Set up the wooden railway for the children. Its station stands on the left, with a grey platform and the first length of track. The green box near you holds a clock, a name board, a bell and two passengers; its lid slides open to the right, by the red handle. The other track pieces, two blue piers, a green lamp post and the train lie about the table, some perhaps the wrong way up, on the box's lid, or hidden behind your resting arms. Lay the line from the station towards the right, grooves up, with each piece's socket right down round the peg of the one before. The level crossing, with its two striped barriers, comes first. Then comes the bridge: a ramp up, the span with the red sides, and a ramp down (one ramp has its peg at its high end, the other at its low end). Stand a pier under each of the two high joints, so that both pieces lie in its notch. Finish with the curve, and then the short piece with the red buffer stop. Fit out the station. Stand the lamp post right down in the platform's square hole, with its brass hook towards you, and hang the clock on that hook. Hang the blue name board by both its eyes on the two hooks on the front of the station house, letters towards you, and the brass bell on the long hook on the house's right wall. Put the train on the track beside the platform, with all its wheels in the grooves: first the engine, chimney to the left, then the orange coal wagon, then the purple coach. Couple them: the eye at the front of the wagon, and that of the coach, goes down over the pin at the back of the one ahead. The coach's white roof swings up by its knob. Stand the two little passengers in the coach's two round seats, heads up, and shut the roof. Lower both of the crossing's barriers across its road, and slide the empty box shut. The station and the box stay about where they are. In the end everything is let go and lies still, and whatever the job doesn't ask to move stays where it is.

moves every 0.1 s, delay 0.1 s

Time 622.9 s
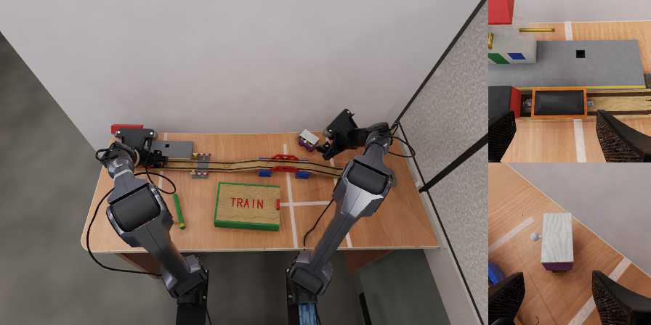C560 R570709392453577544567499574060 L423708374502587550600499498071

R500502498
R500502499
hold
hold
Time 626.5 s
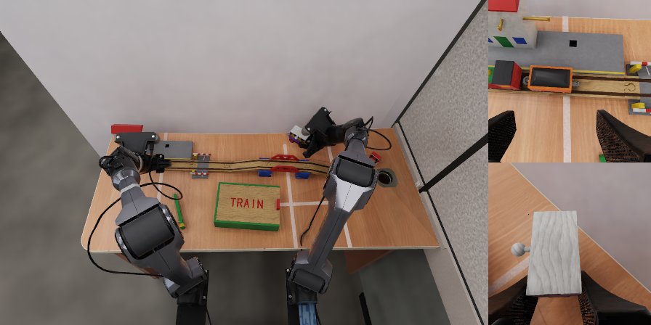C560 R551712396449577539560499580034 L428698363497587549600500506072

R430492485500488500490 L526467458498492499500
R432494487501489500490 L526467458498492499500
R433494489501490500490 L523470461498492499500
R433494490502490500490 L521473464498492499500
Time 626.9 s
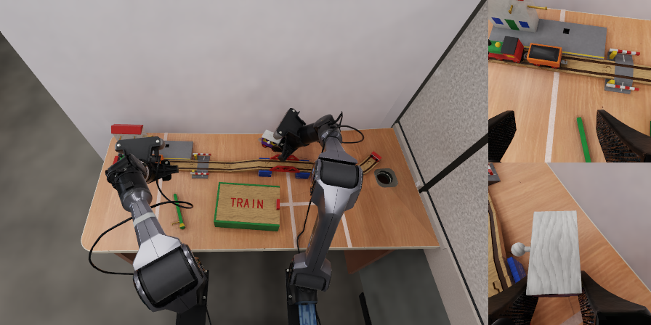C560 R527711390443577529546501589034 L437686349493588547599500515072

R432494490502490500490 L513484478498495500500
R432494489502490501490 L507494489
R431493489501491501490 L502499498
R432493490501491501490
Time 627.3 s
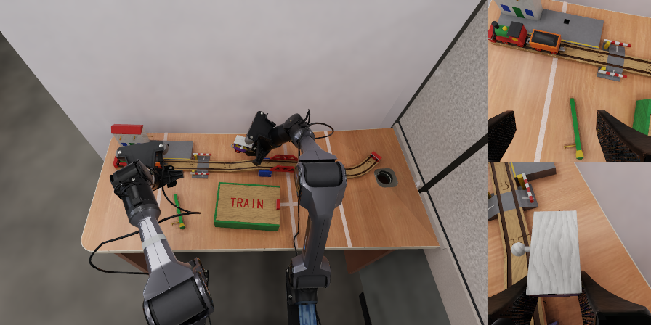C560 R504711386440577520532501595034 L441680341490589545598500521072

R432493492502491501490
R432496493502490500490
R433499492502490500490
R433499492501490500490
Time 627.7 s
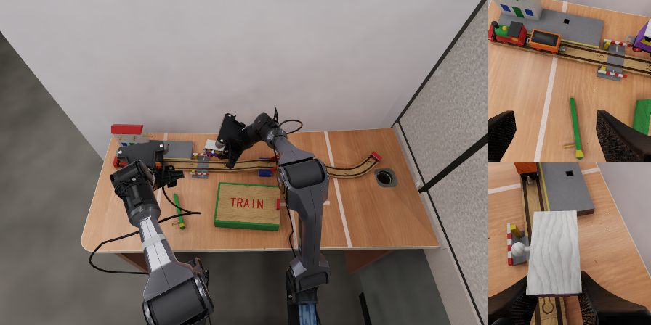C560 R480709381437577512519500598034 L441680341490589545598500521072

R433499492501490500490
R433498492501490500490
R446505493501492500490
R460512495500494500490
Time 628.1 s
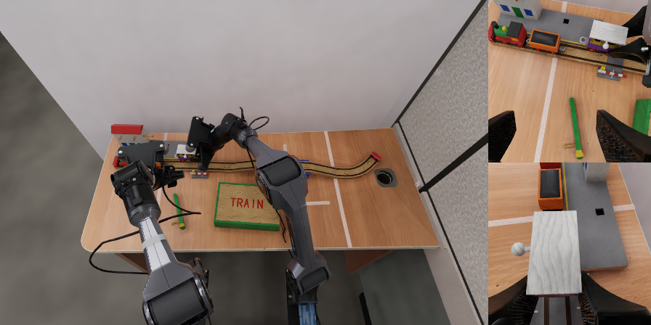C560 R457710378436577505507499600034 L441680341490589545598500521072

R479510498500497499490
R493505503
R499499504
R500495504
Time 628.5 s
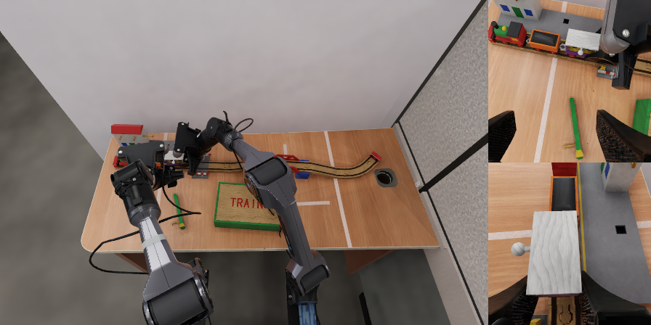C560 R449714376437577501502500600034 L441680341490589545598500521072

R500496503
R500496503
R500496503
R500497502
R500498501
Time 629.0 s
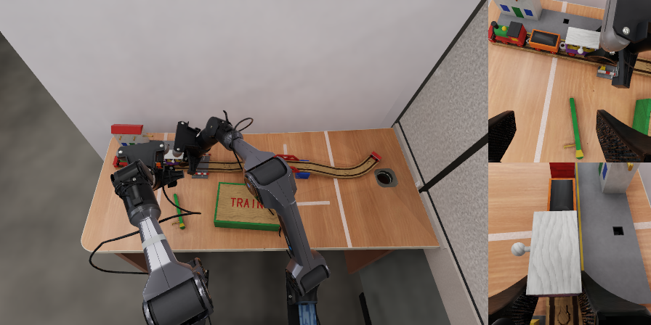C560 R449714377437577502502500600034 L441680341490589545598500521072

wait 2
R500499501500501501490
R500500502500502502490
R500503501
R500506500
R500504501
R500503501
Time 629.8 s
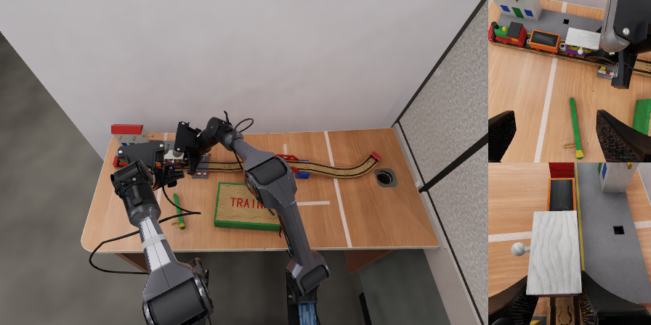C560 R449714377436577502503501600034 L441680341490589545598500521072

R500503501
R500503501
R500503501
R500503501
R500503500
R500503500
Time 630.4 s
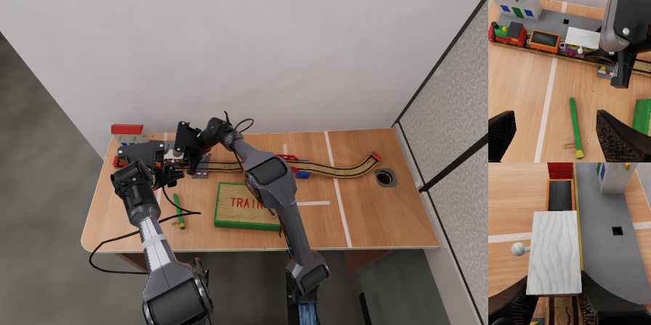C560 R449714377435576502504500600034 L441680341490589545598500521072

R500502500
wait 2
R501498501
R501494502
R501497502
R500500502
